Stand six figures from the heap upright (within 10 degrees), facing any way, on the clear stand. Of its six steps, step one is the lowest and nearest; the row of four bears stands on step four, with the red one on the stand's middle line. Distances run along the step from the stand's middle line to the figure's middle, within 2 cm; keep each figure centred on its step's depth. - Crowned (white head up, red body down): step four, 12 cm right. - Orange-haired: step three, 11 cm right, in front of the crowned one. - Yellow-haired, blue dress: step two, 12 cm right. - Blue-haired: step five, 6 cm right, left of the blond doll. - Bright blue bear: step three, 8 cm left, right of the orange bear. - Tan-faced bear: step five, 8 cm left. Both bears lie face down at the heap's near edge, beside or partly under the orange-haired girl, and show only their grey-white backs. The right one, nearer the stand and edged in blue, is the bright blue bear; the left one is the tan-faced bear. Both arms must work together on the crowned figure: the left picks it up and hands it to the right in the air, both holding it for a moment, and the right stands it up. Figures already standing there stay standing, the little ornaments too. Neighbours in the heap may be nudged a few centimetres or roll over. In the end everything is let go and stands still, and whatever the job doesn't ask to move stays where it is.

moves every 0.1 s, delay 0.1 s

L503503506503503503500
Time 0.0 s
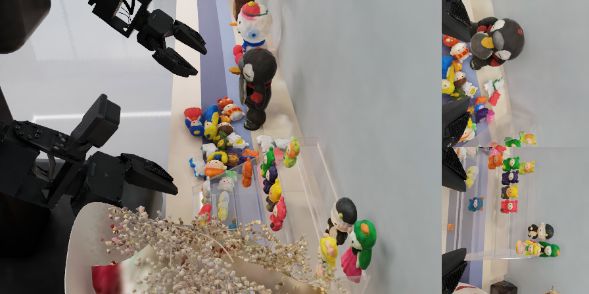C541 R493627354582557511513500401083e361558343 L497627464581557484480501402082e368559489

L505506512505506506500
L511507520506508507500e523510533
L513511523507508507500e527511535
L514514525507508506500
L512516523506508507500
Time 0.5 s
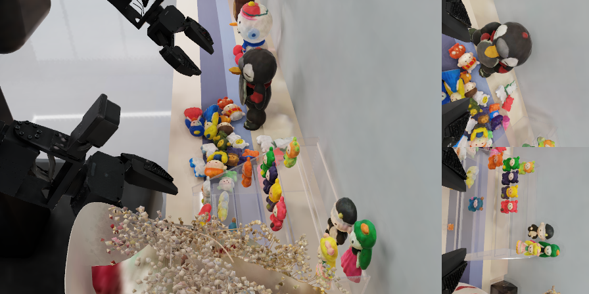C541 R493627354582557511513500401083e361558343 L500633472571567481469506405082e376563500

L510518520507508507500
L510518517507507507500
L506520512507507507494
L505519508507508507494
L504518505506508508494
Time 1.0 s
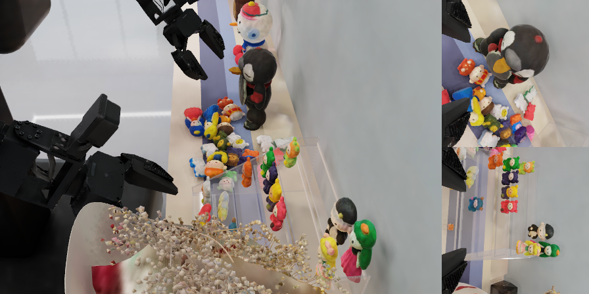C541 R493627354582557511513500401083e361558343 L503642480559578481456512411081e390567511

L504517505506508507488
L504516504506508507488
L501516503507508508488
L502513503507508507488
L503513502506508507488
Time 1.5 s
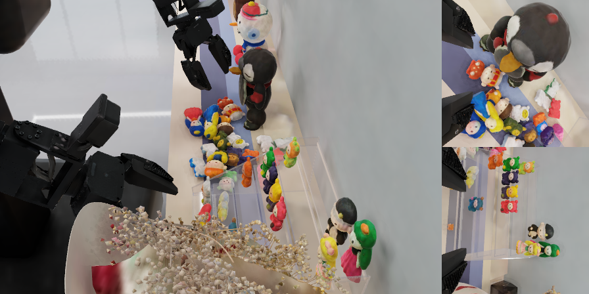C541 R493627354582557511513500401083e361558343 L504651482545588483442514420065e404568519

L502512502506508508488
L502511502507508508492
L503509502507508507495
L503508502506508506500
L502505501504505504500
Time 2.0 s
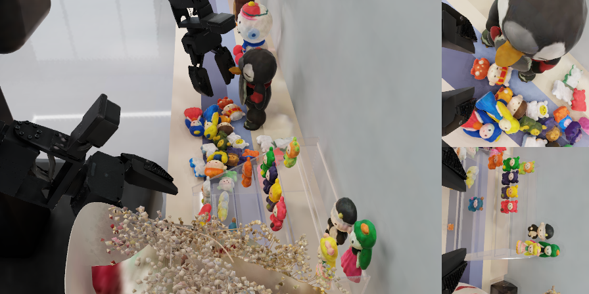C541 R493627354582557511513500401083e361558343 L504657483531594488430513430053e419568523

L501505501504505504500
L500507501505506506500
L502504503504504504500
L503503502
L501506502
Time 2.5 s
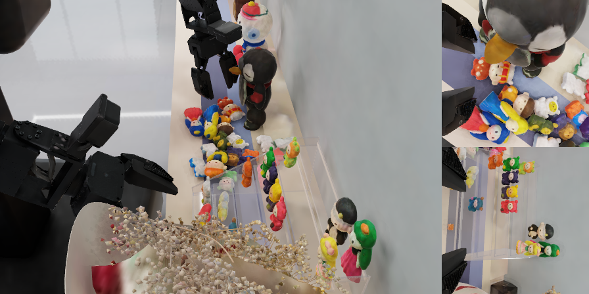C541 R493627354582557511513500401083e361558343 L504659484523597492424512437052e428567524

L500505501
hold
hold
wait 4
L501503500
L502505500
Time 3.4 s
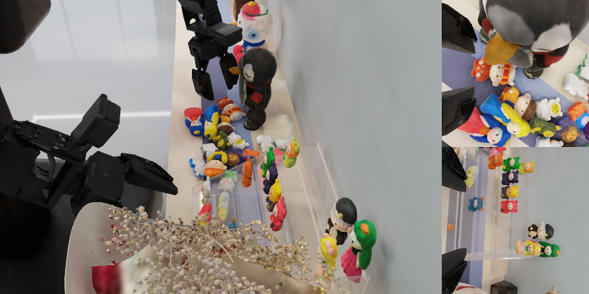C541 R493627354582557511513500401083e361558343 L505661484523597492424513437052e429567524

L503507500
L502505500
L502506500
L502507499
L501507499
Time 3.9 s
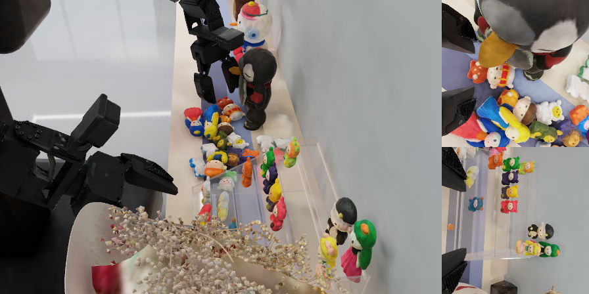C541 R493627354582557511513500401083e361558343 L506664484523597492424513437052e430568523

L501506499
L501506500
L501507500
L501507500
L501506500
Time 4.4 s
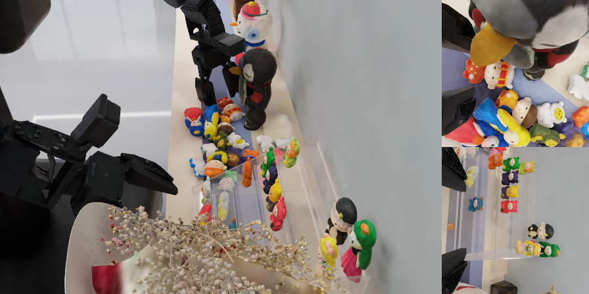C541 R493627354582557511513500401083e361558343 L506667484523597492424512437052e430570522

L502505500
L501503500
hold
hold
hold
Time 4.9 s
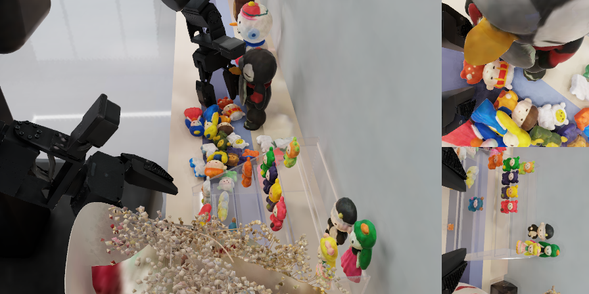C541 R493627354582557511513500401083e361558343 L507669484523597492424512437052e430570521

L500500500500500500494
L500500500500500500494
L500500500500500500488
L500500500500500500488
L500500500500500500488
L500500500500500500488
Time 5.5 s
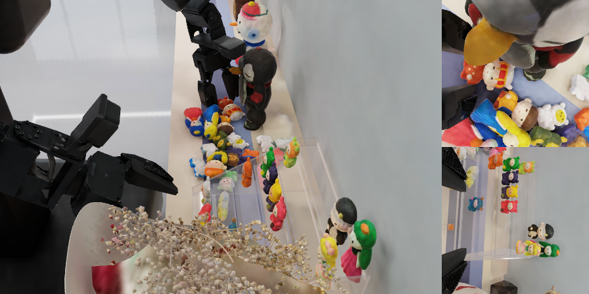C541 R493627354582557511513500401083e361558343 L507669484523597492424512437044e430570521

L500500500500500500494
L500500500500500500494
L498493500500500500494
L496486500500500500504
L486474500496504500500
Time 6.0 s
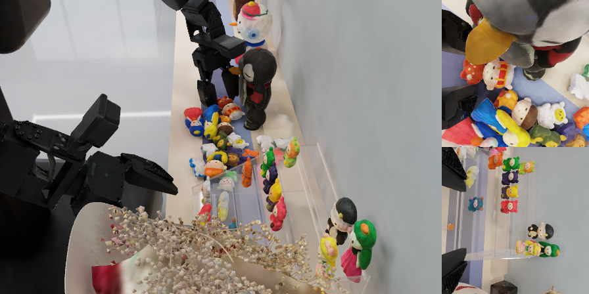C541 R493627354582557511513500401083e361558343 L506667484523597492424512437043e429568522

L477466499491508500500
L472461500488511499500
L471461500487512499500
L480477502493508500500
L491493503499503501500
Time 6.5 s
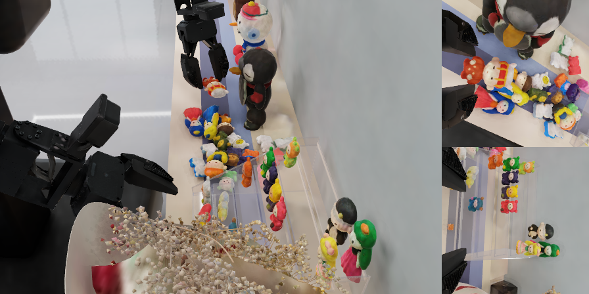C541 R493627354582557511513500401083e361558344 L496650482522594472415504448043e420553534

L497500500
L499499499
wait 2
R501498508502498493500 L498497493502498497500
R502497516504496486500 L497495486504495494500
R498502525504495485500e502498483 L494492474503498492500
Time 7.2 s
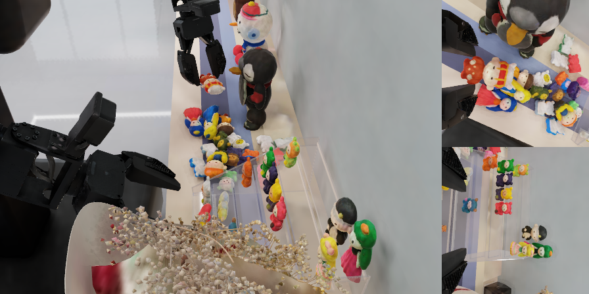C541 R494624356586550513515501401083e361558343 L495649482524594474416507447043e419551535

R498502530504495486500e508504477 L493491469502501492500
R500500535504493485500 L494490466498505495500
R501499536504492485500 L495490465495508498500
R501500533504491486500e520520486 L501489466494509498500
R502499530504491486500e525522481 L501489466493509499500
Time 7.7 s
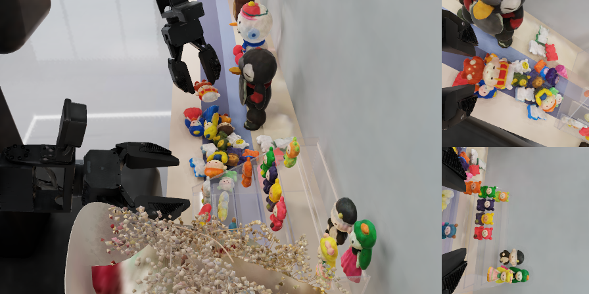C541 R495622371594523526526502404083e365562338 L493645467531590471414514451043e417555532

R502500527503489487494 L502488466493509500500
R501500527504488488494 L504488467493509500500
R501500523504487489494 L506487466493509500500
R502500521504486490491e532521488 L506488466493509500500
R502500518504486491493e534519486 L507488466493509500500
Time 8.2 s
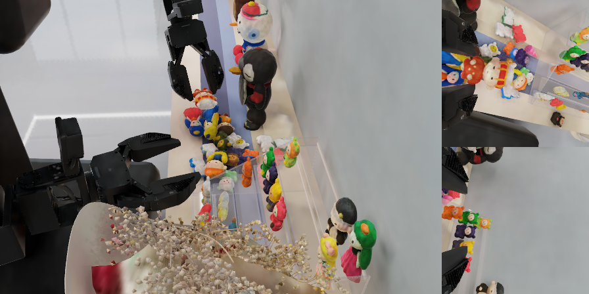C541 R495621384589499546546501411077e378572333 L494639450525586456407508464043e422558531

R501500518504485492495 L507489467493509501500
R501500517505484493500 L508489468493508501500
R502500515505484494500 L508489469492508501500
R502500514506484494500 L507490471492508501500
R500500514506484495500 L507491474493508500500
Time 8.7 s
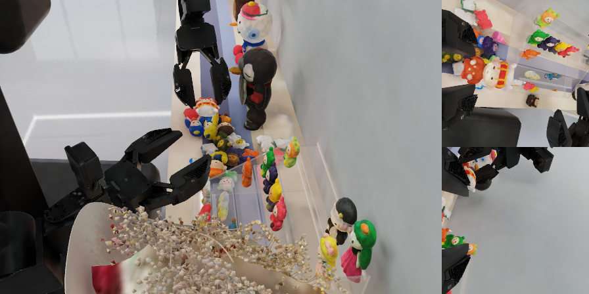C541 R495619392572483567568502427072e395580329 L496634433515580441402502478043e430563527

R500501513506484496500 L506492476493508500500
R500500511506484496500 L504492477493508501500
R501500511507485496500 L504493480493508502500
R501500511507485497500 L504493481493508501500
R501501511504491498500 L504494483493508501500
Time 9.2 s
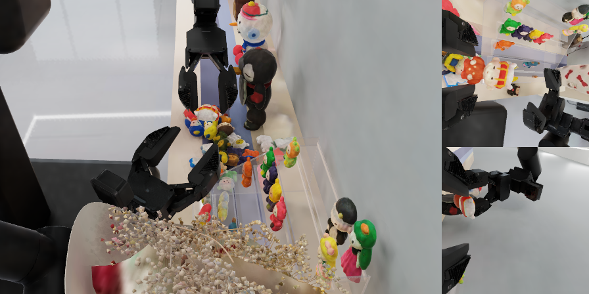C541 R495618398550468581586504449072e411586331 L498630422504572430400499493043e436567523

R502501509 L503495484492508501500
R500500505 L503495486492508502500
L501496487493508502500
L502495487493508501500
L501496488492508501500
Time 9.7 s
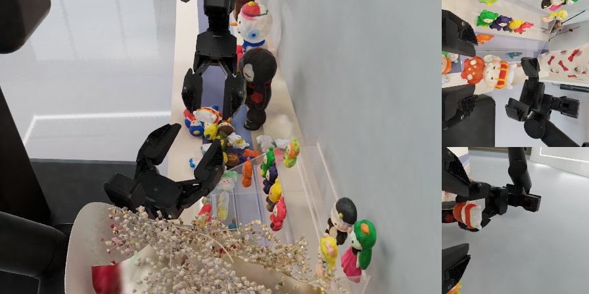C541 R496619400545466582588504453072e415588333 L499627414491562422400496508043e441571518

L502496489492508502500
L501497491493507502500
L502498494496504501500
L501498495496504501500
L500497493494506501500
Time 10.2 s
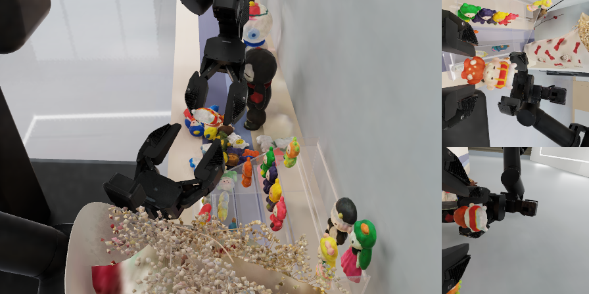C541 R496618400545466582588504453072e415588333 L499626410480553417402495520043e445573514

L501498494495505501500
L501498495
L501497494
L500498495
L500499497
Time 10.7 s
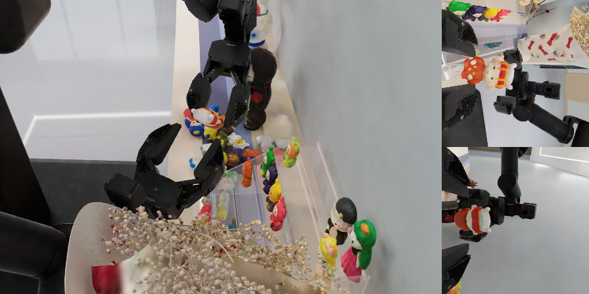C541 R496618400545466582588504453072e415588333 L499625408476548416403495525043e447575511

hold
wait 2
R502499505
R505498510499500500500
R507496512499500499500
R506495511
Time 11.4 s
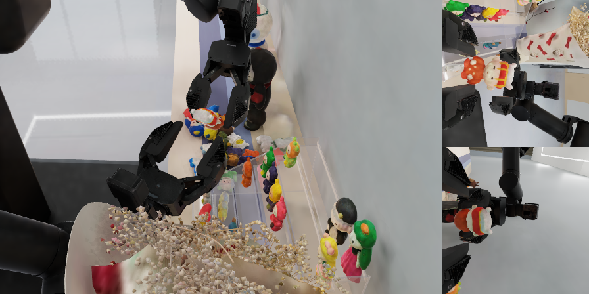C541 R497618402545467583588504453072e416588334 L499625407475548416403495526043e447575510

R506496509
R505497508500500500500
R503498506
R502497505
R503497506
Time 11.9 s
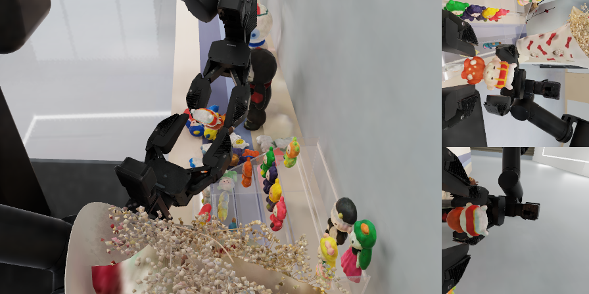C541 R499617406545467583588503453072e417588334 L499625407475548416403495526043e447575510

R502497505
R502498505
R503498506
R502498505500500500494
R501498502500500499494
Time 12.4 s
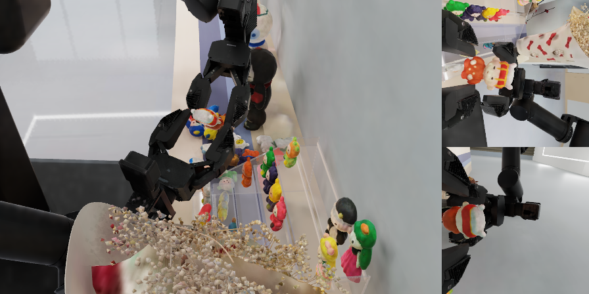C541 R500616408545467583588503453071e417588335 L499625407475548416403495526043e447575510

R500500501500500500494
R500500500500501500488
R500500500500501500488
R500500500500500500488e503499497
R500499500500500500488e504499497
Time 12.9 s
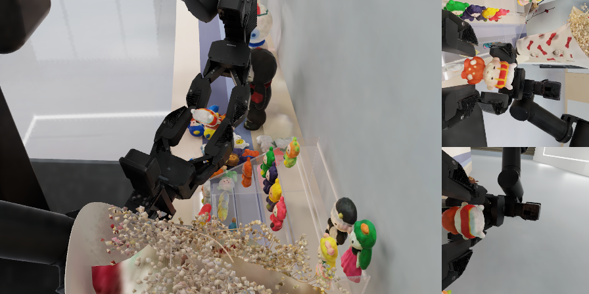C541 R500616409545467583588503453058e417588335 L499625407475548416403495526043e447575510

R499500500500500500488
R499500500500500500488
R499500500500500500494
R499500500500500500494
R499500500501500500494
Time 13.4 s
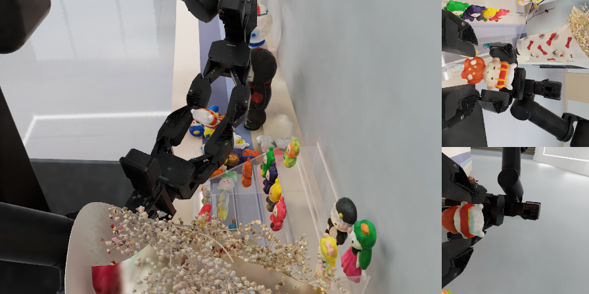C541 R501616409545468583588502453055e418588334 L499625407476548416403496526043e447575510

R500500500501500500504
R500500501
hold
hold
L500500500500500500514
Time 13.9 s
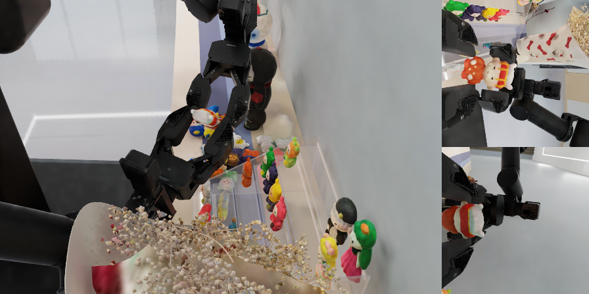C541 R501616409545467583588503453055e418588334 L499625407475548416403495526043e447575510

L500500500500500500513
L500500500500500500511
L500500500500500500505
hold
hold
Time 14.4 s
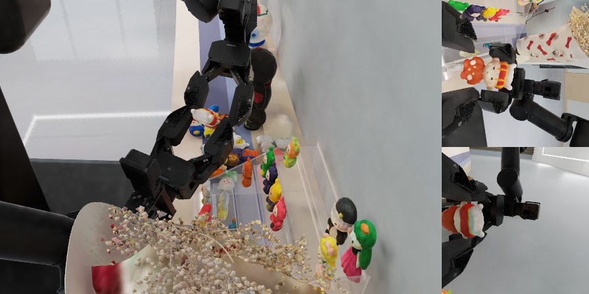C541 R501616409545467583588503453055e418588335 L499625407475548416403495526055e447575511

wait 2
L502494506
L503489512
R503501492503507500500 L503491522503501498500
R506502485506514500500 L500497527506503496500
R509505477507516501500 L495510529510507493500
R511506471507516502500 L492519528512510491500
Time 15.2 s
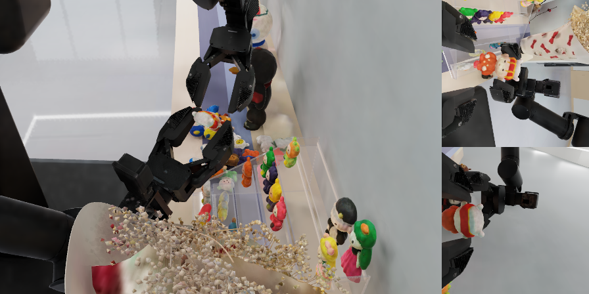C541 R502616405554462575582506443055e417589339 L500623416475554420404498529055e447571516

R513505467507517502500 L490523526513511490500
R512505468507516502500 L490523526514510489500
R513505467507516503500 L490523526514510488500
R513504466508516503500 L489523526513509488500
R513503466508516503500 L489523526513507487500
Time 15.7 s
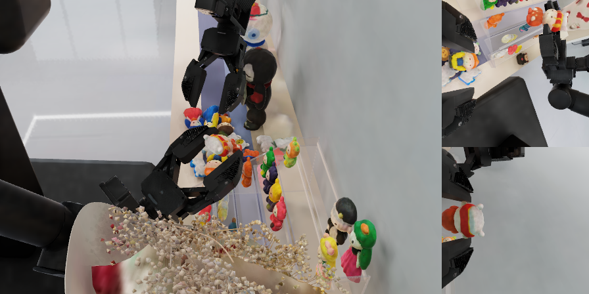C541 R509617389574456550562518424055e416591348 L496634429475576440411507545055e446566521

R512503468508515503500 L488523526513506487500
R513503466508516504500 L488522525514504487495
R512502467508515505500 L489521523514502486495
R512501466509515505500 L489519520513498487500
R512502467509514505500 L488518519512494488500
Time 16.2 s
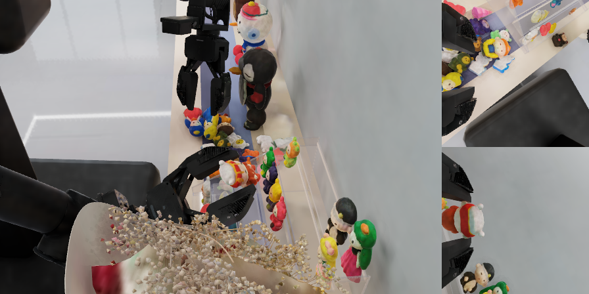C541 R516619372588457521537534413055e415591353 L493645442494592462417516553052e441562527

R513503468509514507500e496499492 L489516517511490490500
R512503469509514508500e494499487 L488515515510487492500
R509501475507511508500 L489513512509484495500
R509502478507510510500 L488512509508483497500
R508505476504509513500 L490511508507483498500
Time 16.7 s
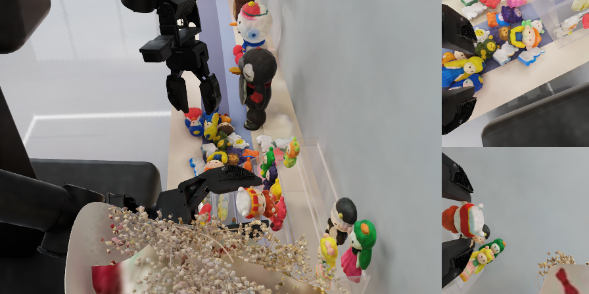C541 R523621356595469492509550414055e411590348 L490652452516597483410521537051e433565526

R508504478502507515500 L491511508507483499500
R507504479499504516500e484488460 L492510508507482500500
R506503482497502515500e488486457 L493510508507482501500
R506504487494499515500 L494509507507482502500
R505505491493498515500 L496508506507482502500
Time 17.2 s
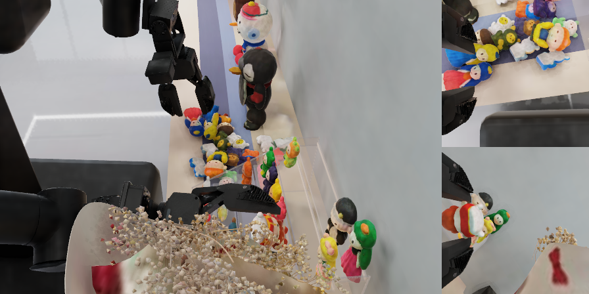C541 R527625345598497483486548413055e404585332 L487657457519598502402519509051e430575515

R505505490491497514500 L498507505507482502500
R506504491490496513500 L498506505508482503500
R506505493488496512500 L500505504505490501500e491513478
R505505495488496512500 L502505504e479507490
R505506497488495512500 L496505506
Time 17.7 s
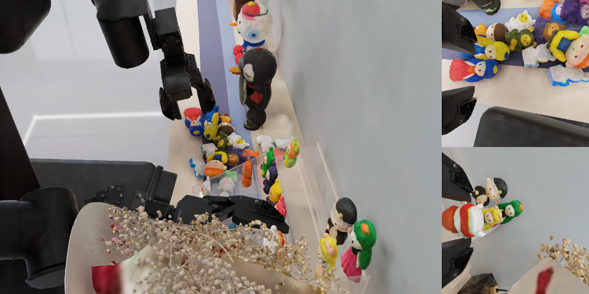C541 R529630341597519486481527406055e403577316 L486659459514598516402516486051e432583502

R506503498488495510500 L497502503
R505500499492497506500e504495492
R504501501492498505500e503497495 Le487503495
R503504500490497507500 Le485503494
R503502500492497505500 L497502501
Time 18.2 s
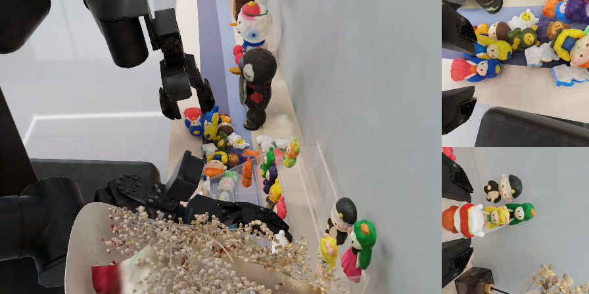C541 R531633340594532487484506401055e406573309 L486660460514598516402516486051e427584501

R504501500497499502500 L498501501
R502505501
R502503500 Le493501497
Le493501497
L498501501
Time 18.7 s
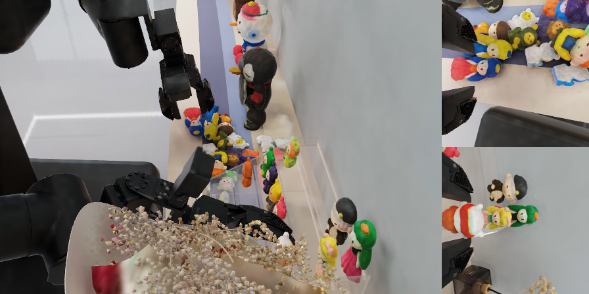C541 R533634339593534486485501401055e409573308 L486660460514598516402516486051e424585500

hold
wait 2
R501503501
R501506501
R501506500
R501504499
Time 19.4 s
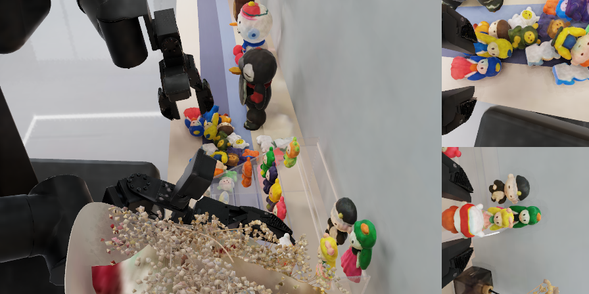C541 R533636340593535487485501401055e409573308 L485660460514598516402516486051e423585500

R501503499
R500504500
R500505500
R500505500
R500505500
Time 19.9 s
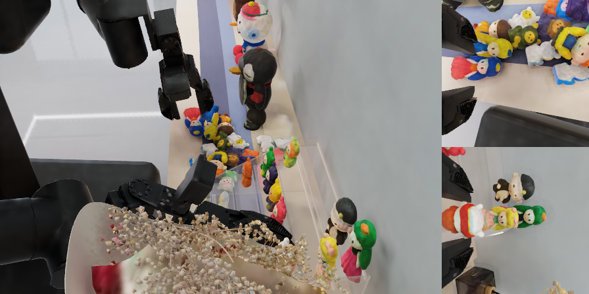C541 R533638340593535487485501401055e409574310 L485660460513598516402516486051e423585500

R500505500
R500505500
R500500500
R500500500
hold
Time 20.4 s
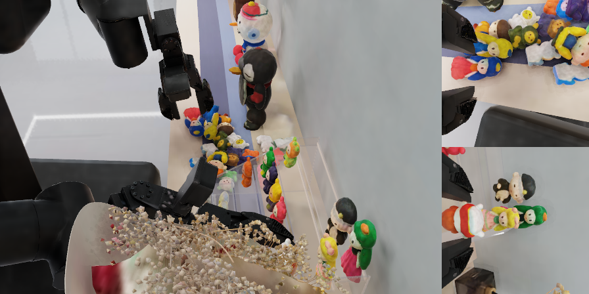C541 R534639340593534487485501401055e410575311 L485660461513598516402516486051e423585500

hold
hold
R500501499500500499514 L500503500
R500501499500500499513 L501506500
R499501500500500500511 L501505500
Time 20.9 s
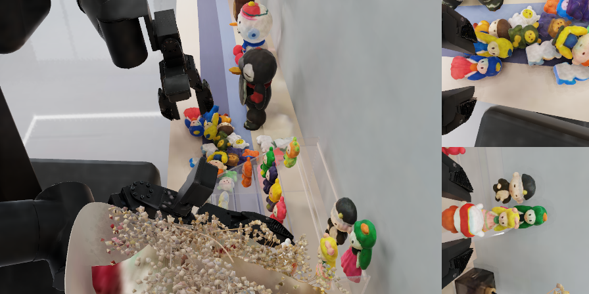C541 R534639340593534487485501401059e410575310 L485661461513598517402516486051e423585500

R499499501500500500505 L501505499
L501507499
L501505499e493502495
L501505499e492502495
L500506499
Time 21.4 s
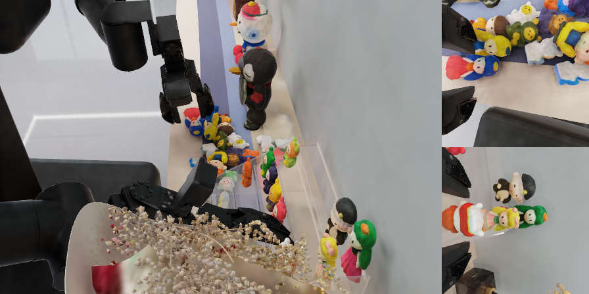C541 R534639340593533487485501401067e410575311 L486664461513598516402516486051e422585499

L499505499
L500504499
L501505499
L501505499
L500505498
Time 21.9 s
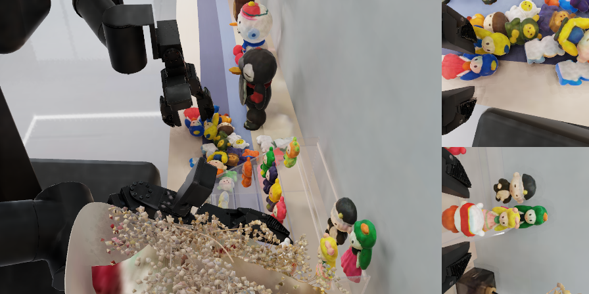C541 R533639340593534487485501401067e409575311 L486666461513598517402516486051e421585497

L497503498499503500500
L493501498499505500500
L492499498500505500500
L493499497500505500500
L493500497500506500500
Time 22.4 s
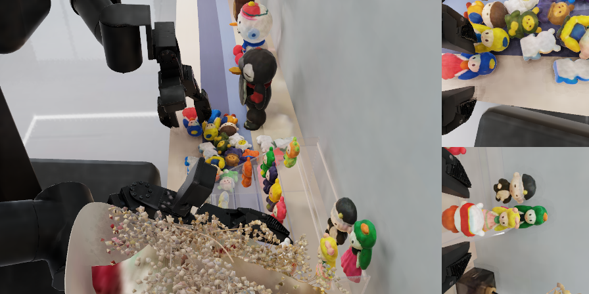C541 R533639340593534487485501401067e409575311 L484667461514598516402516491051e419585499

L493500497500505500500
L492500497499505501500
L500500500500500500500
L500500500500500500500
hold
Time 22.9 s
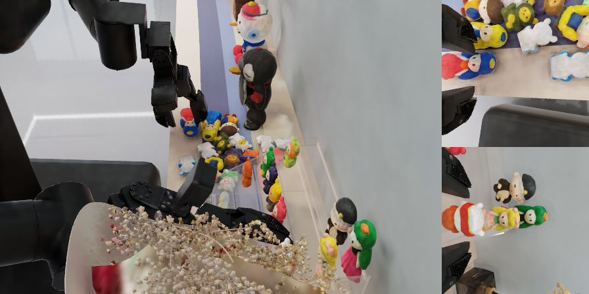C541 R533639340593534487485501401067e409575311 L482667461515598515401516497051e418584501

hold
L500499498
L500499498
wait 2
R497498500 L504501493499499501500
R495496501 L507502487499498502500
R491494502 L508502487499498503500
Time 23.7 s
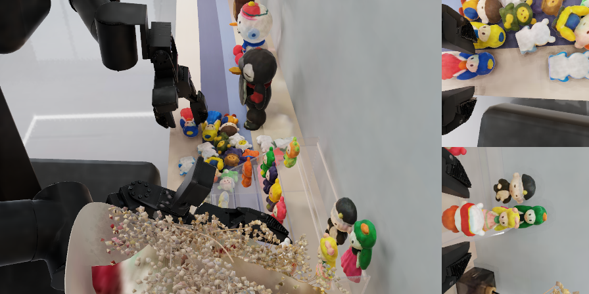C541 R533639340593534487485501401067e409575310 L482667459514598514401515496051e419584500

R489492502 L507502490
R487490502 L505502495
R486489502 L502502497
R487490502
R489492502 L502501500
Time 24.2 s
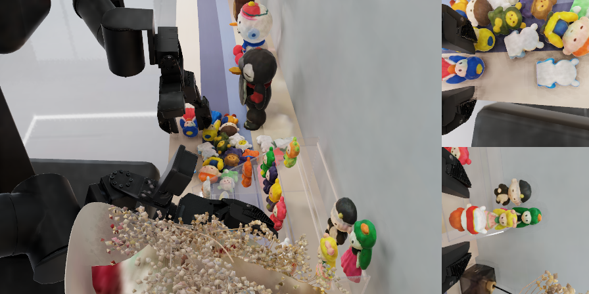C541 R527634341593534487485501401067e406571307 L484668456512598514401512495051e422586497

R495495501 L502501500500500500494
R499498500 L501501500500500500494
L500501500500499500494
L499501500500499501488
L499501501500500501488
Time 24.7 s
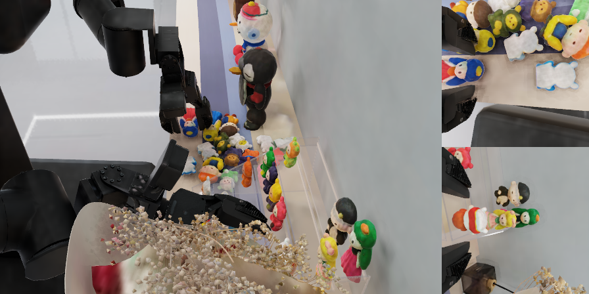C541 R524633341593534487485501401067e404570306 L485668456513598514401513495047e422586496

L498502501500500501488
L497503501501500501488
L495504501501500502488
L494504501500500502488
L494505501500500502488
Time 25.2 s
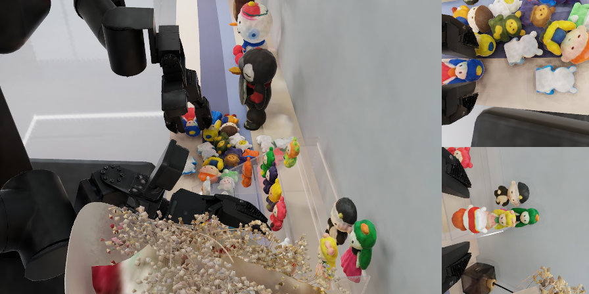C541 R525633341593534487485501401067e404570306 L486667456514598514401515495036e422586496

L494505501500500502494
L494505501500500502494
L493498501500500503494
L493491501500500503504
L495479500496498499500
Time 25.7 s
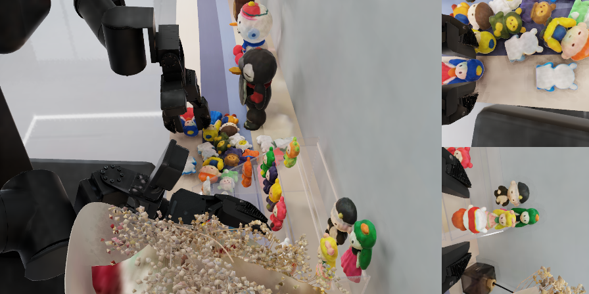C541 R525633341593534487485501401067e404570306 L484667456511598514401512495036e422586497

L500473499493496495500
L498476500493496496500
L497481500494496497500
L498484500494496497500
L498487501495497497500
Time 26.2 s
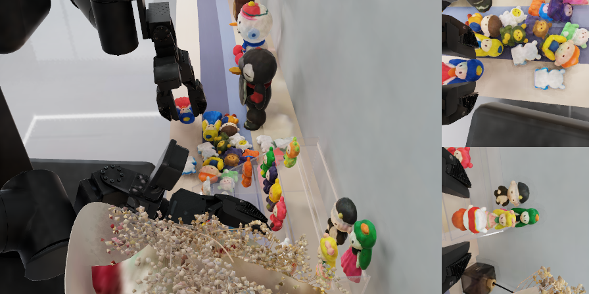C541 R525633341593534487485501401067e404570306 L483656455516599504402517488036e418583503

L499490501496498498500
L499492501496498498500
L500492501497498498500
L499492501497498498500
L500492500497498498500
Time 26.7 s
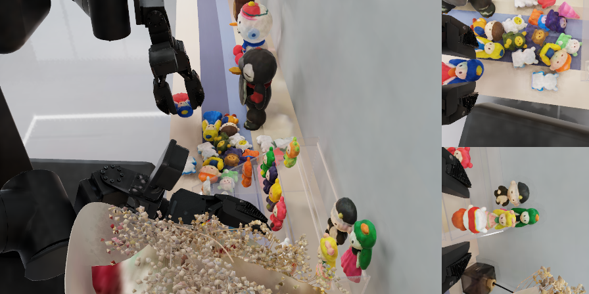C541 R525633341593534487485501401067e404570306 L482651455520598498403519484036e414580506

L499494501
L500497501e493500498
L501499501e495500497
hold
hold
